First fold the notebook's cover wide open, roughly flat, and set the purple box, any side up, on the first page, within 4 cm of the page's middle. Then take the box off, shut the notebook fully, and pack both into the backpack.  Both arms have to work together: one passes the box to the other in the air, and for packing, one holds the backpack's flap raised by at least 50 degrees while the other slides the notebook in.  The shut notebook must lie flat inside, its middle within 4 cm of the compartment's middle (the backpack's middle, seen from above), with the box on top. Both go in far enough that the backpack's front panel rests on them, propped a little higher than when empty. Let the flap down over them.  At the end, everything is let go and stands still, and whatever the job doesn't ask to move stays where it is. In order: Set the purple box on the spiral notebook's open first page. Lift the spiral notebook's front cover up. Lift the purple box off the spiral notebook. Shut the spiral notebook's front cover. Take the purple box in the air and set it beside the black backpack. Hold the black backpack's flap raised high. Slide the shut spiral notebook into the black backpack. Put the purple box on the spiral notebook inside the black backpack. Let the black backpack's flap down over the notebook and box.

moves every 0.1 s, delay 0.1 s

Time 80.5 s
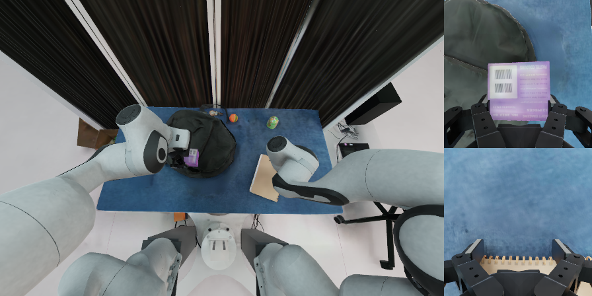C569 R583710293542590485467499406085e583559237 L463670304526597499493500400058e431546207

R494505504
R498503501
R499502499
hold
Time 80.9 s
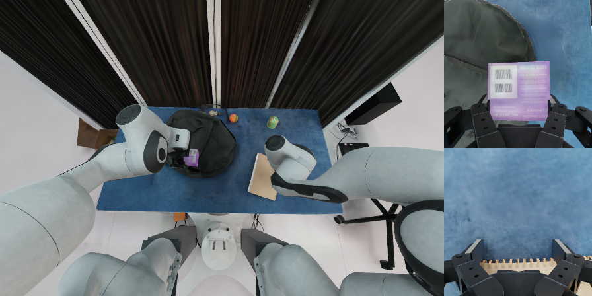C569 R581711295540590485468499405085e585561238 L463670304526597499493500400058e431546207

hold
R501493497501499501500
R502486496500498501500
R496477494498491502500
R492469492496486503500
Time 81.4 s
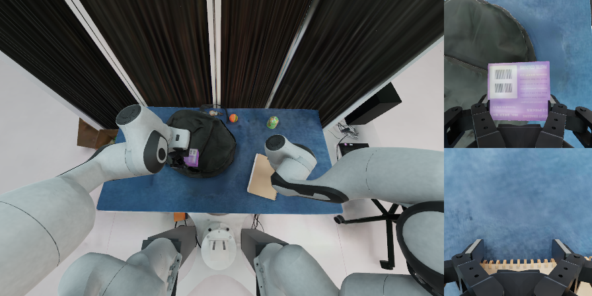C569 R580710296539591486469499405085e585560238 L463670304526597499493500400058e431546207

R487466489494481504500
R486465487493477503500
R488472486493475501500
R490480485493475501500
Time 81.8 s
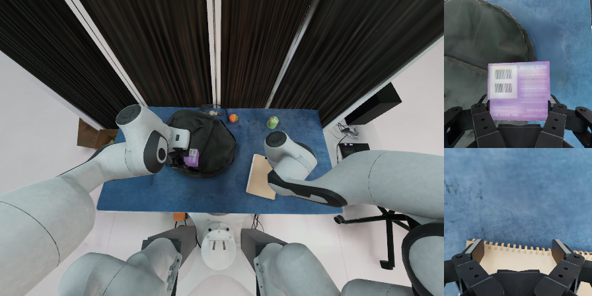C569 R574703297535593489489492401085e581556233 L463670304526597499493500400058e431546207

R491487486492475501500e471486480
R491492487491476502500e480490485
R490494488491476503500
R489496489491476504500
